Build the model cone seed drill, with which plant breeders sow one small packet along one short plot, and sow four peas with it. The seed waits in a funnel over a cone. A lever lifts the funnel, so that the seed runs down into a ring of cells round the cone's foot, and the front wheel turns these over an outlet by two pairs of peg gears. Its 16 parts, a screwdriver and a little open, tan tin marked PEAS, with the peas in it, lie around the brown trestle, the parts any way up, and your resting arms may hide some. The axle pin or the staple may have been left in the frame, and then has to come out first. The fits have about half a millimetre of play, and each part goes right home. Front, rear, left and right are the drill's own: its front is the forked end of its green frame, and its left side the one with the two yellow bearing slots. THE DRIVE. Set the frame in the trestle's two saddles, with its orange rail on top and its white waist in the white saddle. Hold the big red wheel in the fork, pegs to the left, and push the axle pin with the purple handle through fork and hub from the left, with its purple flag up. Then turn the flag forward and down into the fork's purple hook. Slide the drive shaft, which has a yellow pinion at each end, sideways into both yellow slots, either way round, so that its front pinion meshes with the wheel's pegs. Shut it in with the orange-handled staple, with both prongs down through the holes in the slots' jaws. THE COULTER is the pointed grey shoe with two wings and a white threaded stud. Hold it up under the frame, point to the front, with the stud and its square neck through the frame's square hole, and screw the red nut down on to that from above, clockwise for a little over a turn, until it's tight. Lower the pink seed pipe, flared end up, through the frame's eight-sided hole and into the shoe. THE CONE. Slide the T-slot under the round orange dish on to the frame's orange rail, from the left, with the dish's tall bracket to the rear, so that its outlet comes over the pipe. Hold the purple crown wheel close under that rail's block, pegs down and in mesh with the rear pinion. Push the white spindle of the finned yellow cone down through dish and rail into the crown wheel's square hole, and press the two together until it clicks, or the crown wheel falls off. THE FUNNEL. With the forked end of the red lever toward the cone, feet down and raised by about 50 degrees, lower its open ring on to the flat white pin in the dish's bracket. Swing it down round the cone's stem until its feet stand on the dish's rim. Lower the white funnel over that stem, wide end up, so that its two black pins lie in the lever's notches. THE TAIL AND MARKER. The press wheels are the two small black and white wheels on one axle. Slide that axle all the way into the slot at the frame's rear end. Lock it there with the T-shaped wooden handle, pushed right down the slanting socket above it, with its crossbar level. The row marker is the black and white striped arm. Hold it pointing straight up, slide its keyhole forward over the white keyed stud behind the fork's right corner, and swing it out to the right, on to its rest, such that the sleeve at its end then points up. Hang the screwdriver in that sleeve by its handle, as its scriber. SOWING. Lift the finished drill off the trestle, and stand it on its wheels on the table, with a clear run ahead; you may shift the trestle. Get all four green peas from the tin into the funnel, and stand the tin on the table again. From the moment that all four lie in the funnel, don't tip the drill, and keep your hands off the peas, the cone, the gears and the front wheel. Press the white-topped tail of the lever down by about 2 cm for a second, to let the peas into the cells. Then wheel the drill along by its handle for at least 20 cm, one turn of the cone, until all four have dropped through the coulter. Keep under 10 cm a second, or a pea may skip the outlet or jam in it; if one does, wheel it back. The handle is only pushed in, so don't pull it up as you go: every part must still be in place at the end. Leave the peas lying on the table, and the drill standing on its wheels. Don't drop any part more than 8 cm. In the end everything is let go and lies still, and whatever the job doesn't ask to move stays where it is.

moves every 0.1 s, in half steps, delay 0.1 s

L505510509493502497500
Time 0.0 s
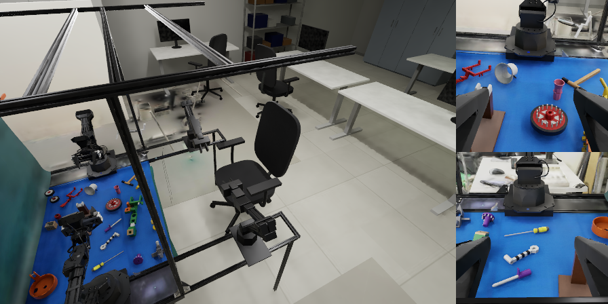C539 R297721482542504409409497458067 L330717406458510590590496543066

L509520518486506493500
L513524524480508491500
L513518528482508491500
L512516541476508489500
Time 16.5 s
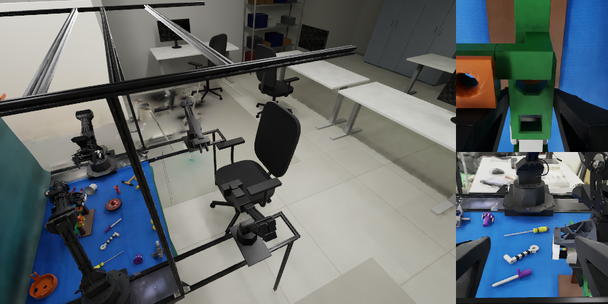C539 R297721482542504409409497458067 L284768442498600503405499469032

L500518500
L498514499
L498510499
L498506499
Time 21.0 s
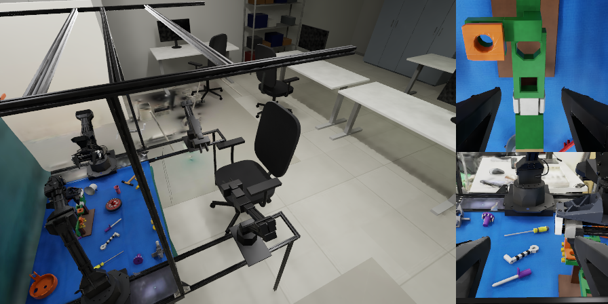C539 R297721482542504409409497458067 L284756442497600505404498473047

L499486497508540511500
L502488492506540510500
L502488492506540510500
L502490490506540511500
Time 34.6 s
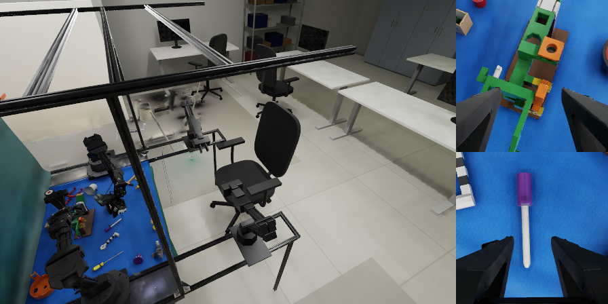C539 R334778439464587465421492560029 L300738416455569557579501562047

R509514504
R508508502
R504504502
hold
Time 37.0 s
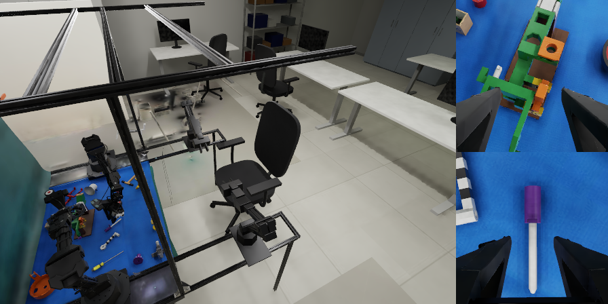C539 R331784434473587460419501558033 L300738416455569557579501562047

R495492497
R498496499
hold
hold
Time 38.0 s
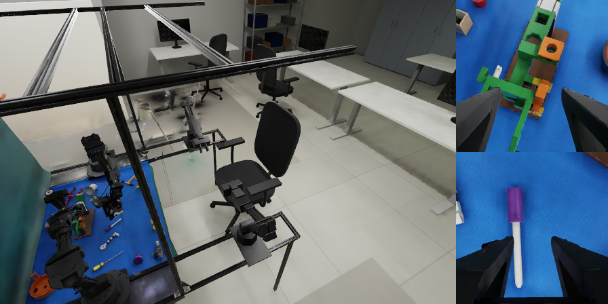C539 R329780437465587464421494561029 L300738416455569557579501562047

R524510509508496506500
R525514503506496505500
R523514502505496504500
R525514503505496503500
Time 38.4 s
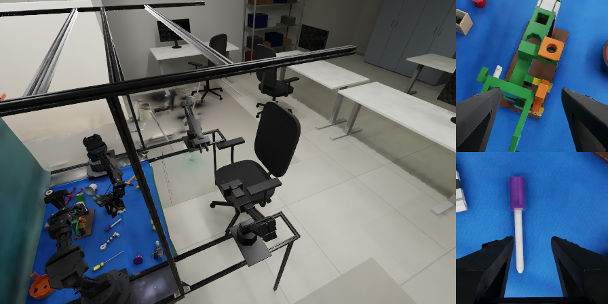C539 R332778438463587466421490560029 L300738416455569557579501562047

R524514505505496503500
R518516504
R514518504
R511518505
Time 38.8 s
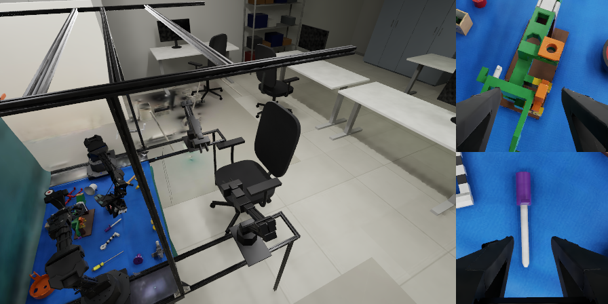C539 R334778439463587467421489560029 L300738416455569557579501562047

R512516503
R509518504
R509514504
R505508503
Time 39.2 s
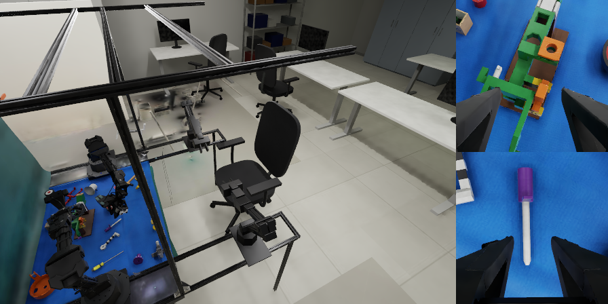C539 R335780439463587467420488559029 L300738416455569557579501562047

R502504501
hold
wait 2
L511480485495500496500
L523462471488500492500
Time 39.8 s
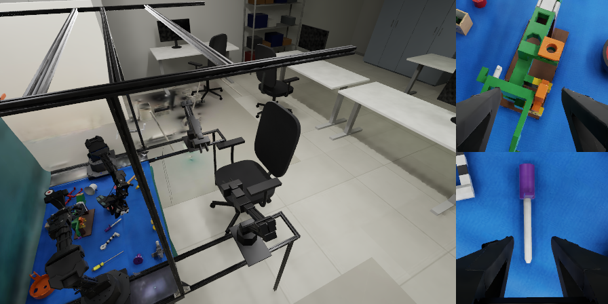C539 R335780439463587467420488559029 L301738415456570556579501561047

L526430468494500495500
L522412473
L520410476
R483496490510504502500 L517408479508500506500
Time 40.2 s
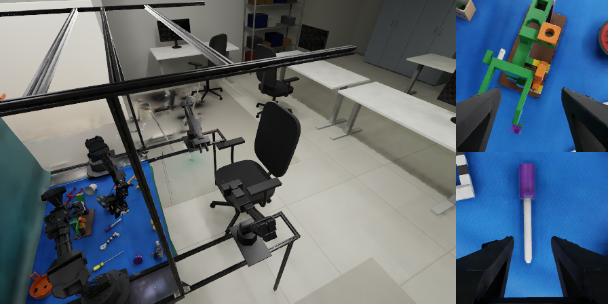C539 R335780439463587467420488559029 L305729410458574553579501561047

R468498483519510507500 L513412482512500508500
R456496477521514508500 L511420485512500508500
R462498482514512504500 L506446492508498506500
R472500476516510499505 L504468497
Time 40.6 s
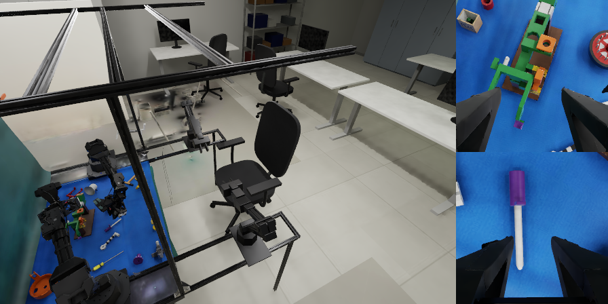C539 R332780437459588477423479560029 L307716407456570556579501561047

R482502472520506496505 L501484503
R483502470520506494500 L503488504
R480500473516508494500 L501488503
R487500476510506494500 L503488504
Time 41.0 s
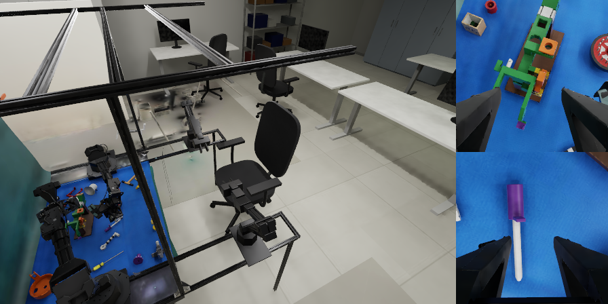C539 R330780434460591488423474559033 L307715406454569556579502562047

R496502480505502494500 L503490504
R502502481503500493500 L503494504
R504502482504500491500 L502496501
R502502481504500491500
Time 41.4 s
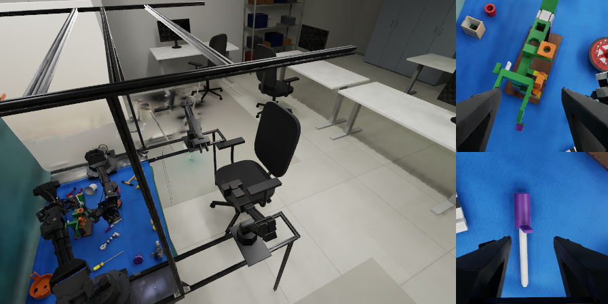C539 R330781430464593492422475557033 L307714407454568557579501562047

R495502482503502493500
R493500488
R493498492
R494496495
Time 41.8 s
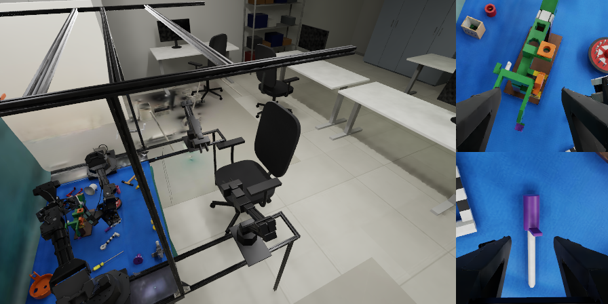C539 R331782429467594494421476557033 L307713407454568557579501562047

R494496495
R494496495
R495498496
R495498497
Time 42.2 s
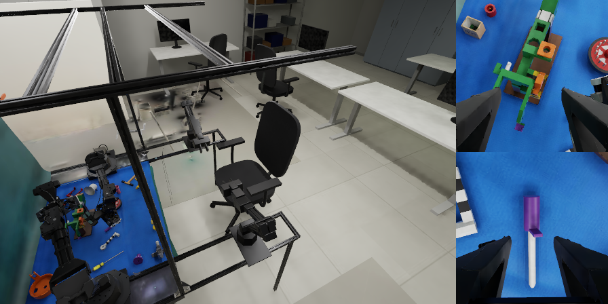C539 R330781429467594494421476557033 L307713407454568557579501562047

R496498498
hold
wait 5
R509504485489496490500
R519506469475494482500
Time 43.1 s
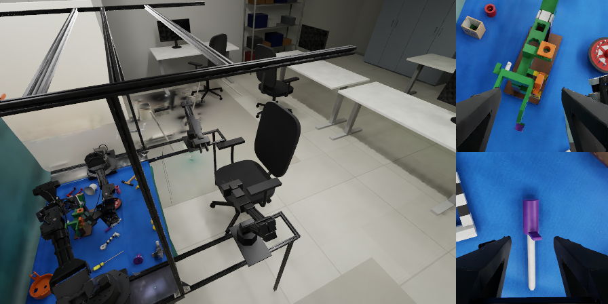C539 R330783428468594493421477557033 L307713407454568557579501562047

R517492473477496483500
R506480492480500482500
R497480507481502480500
R491478514484502483500
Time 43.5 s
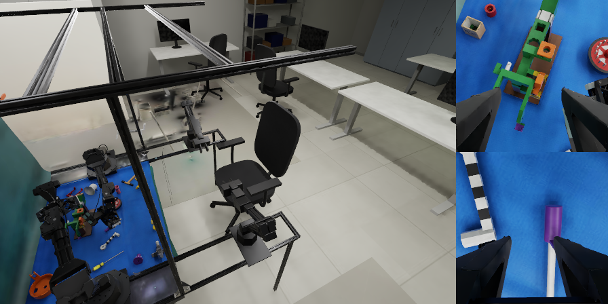C539 R332785426477596483418490557033 L307713407454568557579501562047

R490480517492502489500
R489486519
R489486515
R490484513
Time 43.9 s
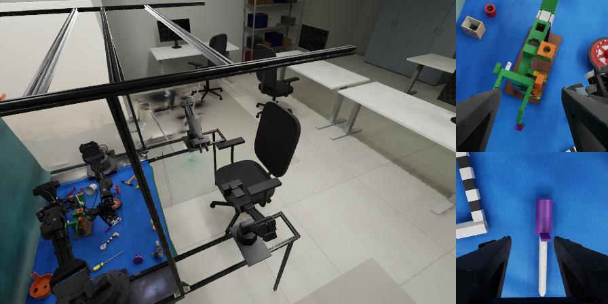C539 R331784429481596479418497557033 L307713407454568557579501562047

R490484511
R490484511498502495500
R491486509
R495484502
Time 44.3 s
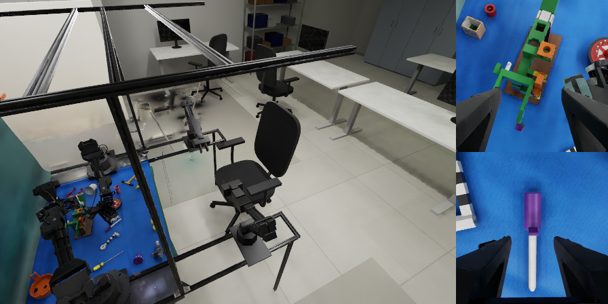C539 R329784431482596479418497558033 L307713407454568557579501562047

R497486501
R498488499
R499488497
R499486497
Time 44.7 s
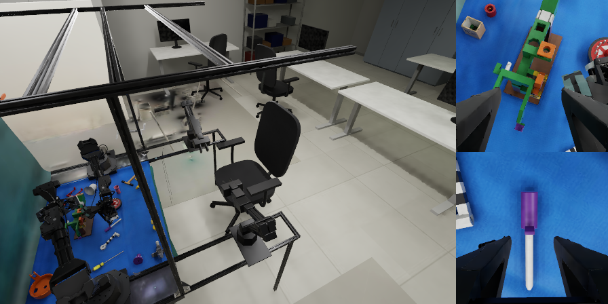C539 R329784432483596480418498558033 L307713407454568557579501562047

R499486497
R499490497
R500494500
hold
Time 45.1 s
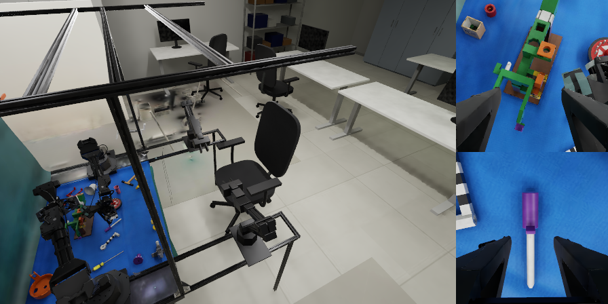C539 R329782432483596479419499558033 L307713407454568557579501562047

hold
hold
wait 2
R499516493500502500512
R493532486500502500512
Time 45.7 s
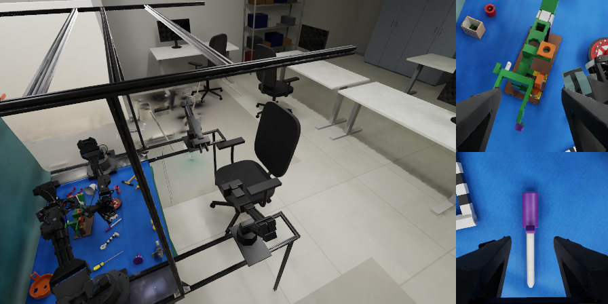C539 R329782431484596478419499559039 L307713407454568557579501562047

R493546486500500500507
R493554488
R494552493
R495550497505500504500
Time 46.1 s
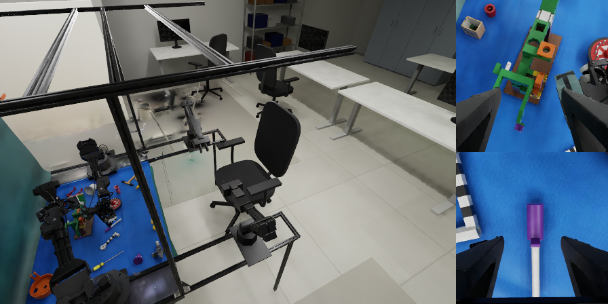C539 R328785429485596477419502559045 L307713407454568557579501562047

R495548502506500505500
R493546501505500504500
R496542500
R496534500
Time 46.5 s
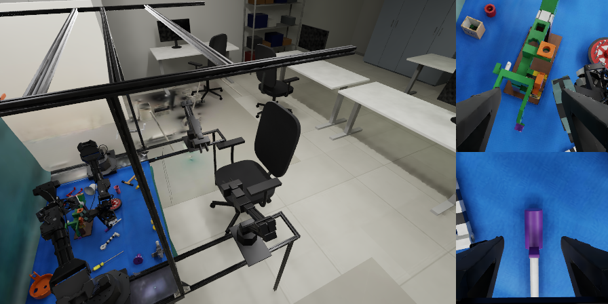C539 R328789428484596477419501559045 L307713407454568557579501562047

R494538504507500503500
R495540506507500503500
R494536504505500503500
R496528503
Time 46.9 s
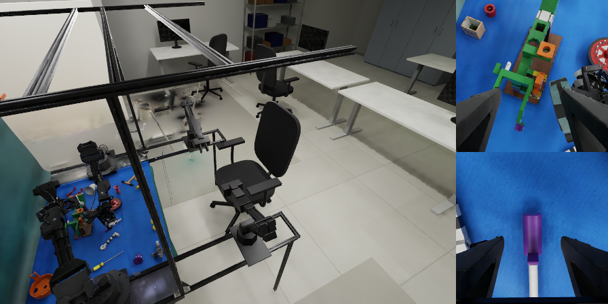C539 R327791428484596478420500560045 L307713407454568557579501562047

R498526504
R497526505505498504500
R497526505505498504500
R497526505505498504500
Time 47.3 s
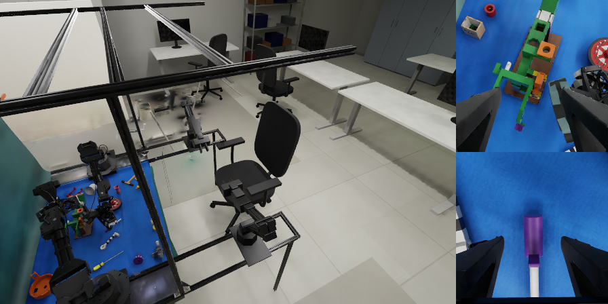C539 R327791428484596478420500559045 L307713407454568557579501562047

R500518504
R501510503
R502504501
hold
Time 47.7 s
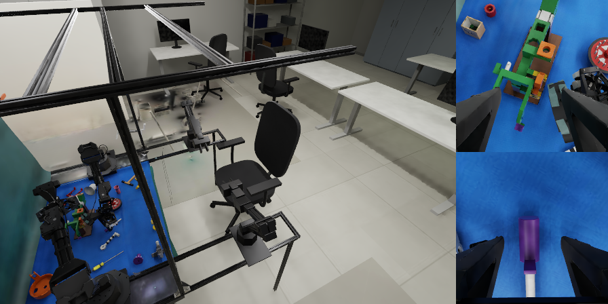C539 R326794429483596479420498559045 L307713407454568557579501562047

hold
hold
R501500498500500500460
R501500498500500500460
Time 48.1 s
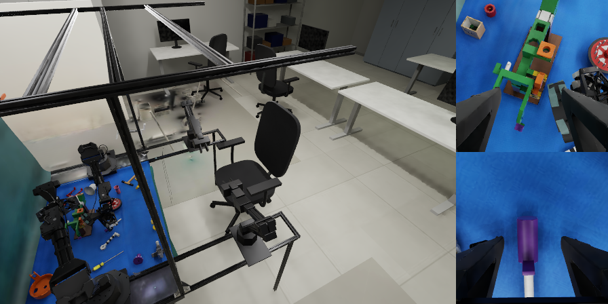C539 R326794429482596480420498559038 L307713407454568557579501562047

R501498498500500500469
R501498498500500500486
R500500500500500500486
R500500500500500500486
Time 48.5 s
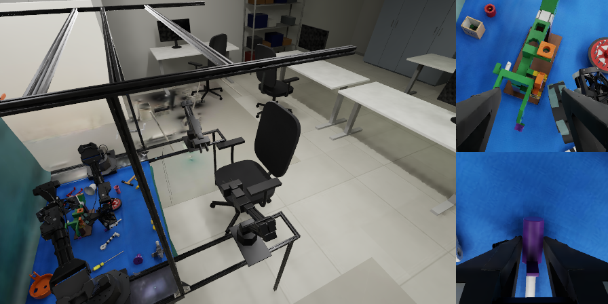C539 R326794428482596480420498559015 L307713407454568557579501562047

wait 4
R496484505504500502490
R493470510506502505490
R506446507507488508490
R522426499506474507490
R539420496505464504490
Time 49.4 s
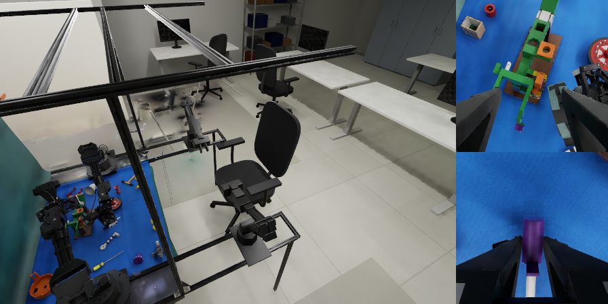C539 R325790430479596484417491555015 L307713407454568557579501562047

R547420498505460503490
R551428500504458502490
R548436501504458502490
R545448503503458499490
